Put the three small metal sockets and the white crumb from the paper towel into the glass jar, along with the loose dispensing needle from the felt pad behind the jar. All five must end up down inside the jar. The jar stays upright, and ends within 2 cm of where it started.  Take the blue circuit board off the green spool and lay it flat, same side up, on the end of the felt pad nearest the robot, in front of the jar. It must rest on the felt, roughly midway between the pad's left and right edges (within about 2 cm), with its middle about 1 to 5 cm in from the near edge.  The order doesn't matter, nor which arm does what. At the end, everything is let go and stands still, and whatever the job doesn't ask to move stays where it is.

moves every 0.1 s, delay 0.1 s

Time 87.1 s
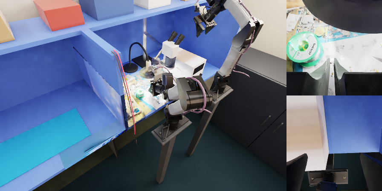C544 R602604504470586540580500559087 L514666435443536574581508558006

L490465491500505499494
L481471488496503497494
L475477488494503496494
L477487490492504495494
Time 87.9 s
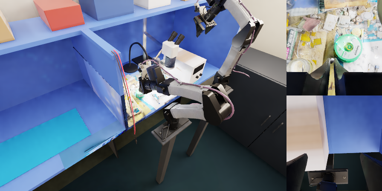C544 R602604504470586540580500559087 L495655421442552562576509564006

L474489486495508496494
L475489486496508497494
L476492485497507496494
L477496484496506495494
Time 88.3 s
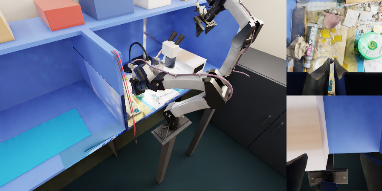C544 R602604504470586540580500559087 L486653413445561557576509564006

L484497491498506497494
L493503500499506497494
L500509505500506495494
L502515503499504493494
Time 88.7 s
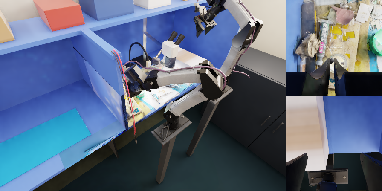C544 R602604504470586540580500559087 L482655410449565556578508562006

L502517502499502492494
L501511502499502494494
L502511501499501494494
L502510500500501495494
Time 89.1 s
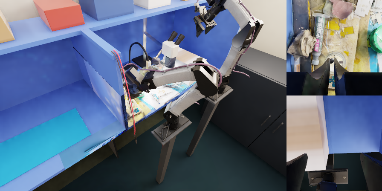C544 R602604504470586540580500559087 L483660410454570554579505561006

L501510500500500495494
L501509500500500496494
L502509500500500496494
L503510499499500495494
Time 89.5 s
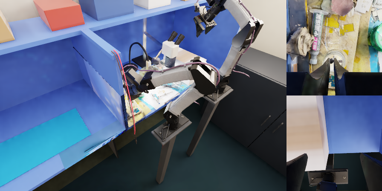C544 R602604504470586540580500559087 L483662409455572553579503562006

L503512498499499495494
L503511499499499495494
L503510499499500496494
L503508499500500496494
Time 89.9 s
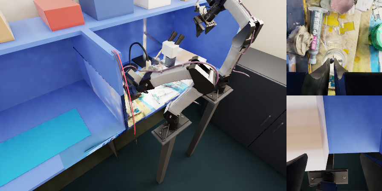C544 R602604504470586540580500559087 L483663409457573552579502562006

L503507499500500497494
L502506499500500497494
L503506499500500497494
L502505500
L502503500
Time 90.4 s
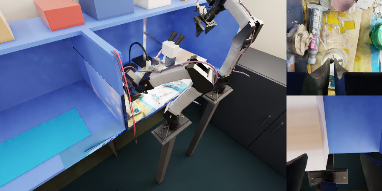C544 R602604504470586540580500559087 L483664409458574552578502562006

L502503500
L502502501
L502502501
L502501501
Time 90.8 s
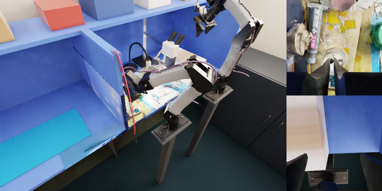C544 R602604504470586540580500559087 L483665409458575552578501562006

L502501501
hold
L501501500
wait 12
L501501500500500499514
L501501500500500500505
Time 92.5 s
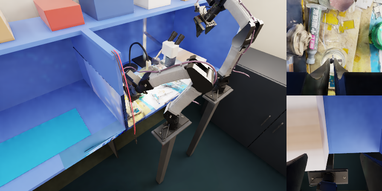C544 R602604504470586540580500559087 L483665409459575552579500562007

hold
L500500500500500500495
hold
L499498501
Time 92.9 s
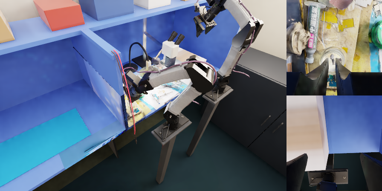C544 R602604504470586540580500559087 L484665409459575552579500562010

L499498501
L497485501502500506500
L495472502504500511500
L504474506505505513500
L514485510504511510500
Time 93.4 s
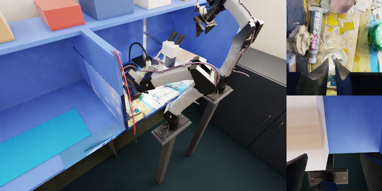C544 R602604504470586540580500559087 L483659409453569555579505562010

L527499514501517508500
L533504517500522508500
L535504518500524509490
L534504517500525510490
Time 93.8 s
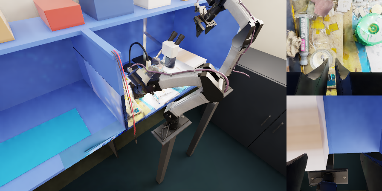C544 R602604504470586540580500559087 L492659414459565564588510547002

L533506517499525510500
L532506517499525510500
L531506516500524511500
L529505516501524511500
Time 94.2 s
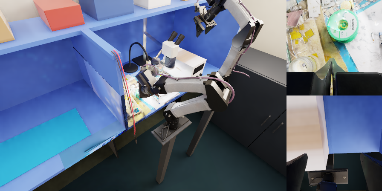C544 R602604504470586540580500559087 L503662419470562573596518523000

L529505515501524512500
L528503515501524512500
L530504514501524512500
L530504513502524511500
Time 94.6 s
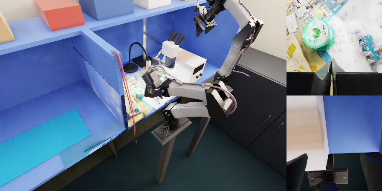C544 R602604504470586540580500559087 L513663424483558579596529500000

L532505512502525510500
L533506511501525509500
L533505514502525509500
L532505516503525509500
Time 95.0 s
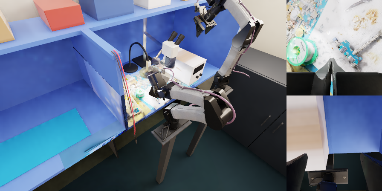C544 R602604504470586540580500559087 L524665428499557582590537476000

L529503523505524509500
L527503528505523509500
L524505532505520507500
L520507530504517506500
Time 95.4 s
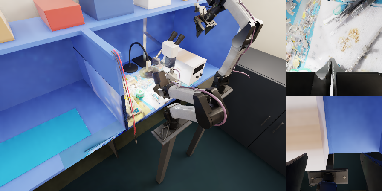C544 R602604504470586540580500559087 L532664438515550585577549458000

L515509522503512504500
L511507519503509504500
L508504518504507503500
L507503516503505503500
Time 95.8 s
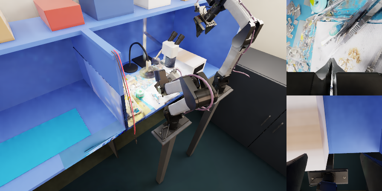C544 R602604504470586540580500559087 L535667446522548585570553452000

L506503513502504502500
L505501512503503502500
L502499510502502503500
L501499509502501502500
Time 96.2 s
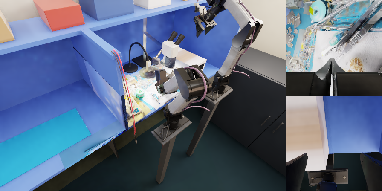C544 R602604504470586540580500559087 L537668450525546585568554451000

L499497511503500503500
L499496512503500503500
L499497512503500503500
L497495511503499502500
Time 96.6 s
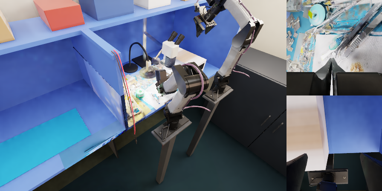C544 R602604504470586540580500559087 L538669452526545586567556451000

L497495508
L497494507
L497493507
L497494506
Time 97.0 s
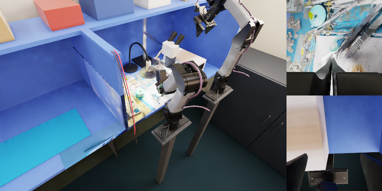C544 R602604504470586540580500559087 L538669452525545586567556451000

L497494506
L498494506
L498495505
L498494505
L499496503
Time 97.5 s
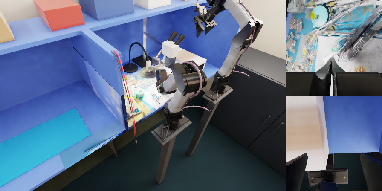C544 R602604504470586540580500559087 L537668453524544587566558452000

L500498502
hold
hold
L500502502
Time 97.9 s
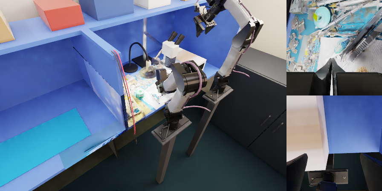C544 R602604504470586540580500559087 L537668454524543587566558453000

L499506504499501500500
L499509504
L500509504
L500509503
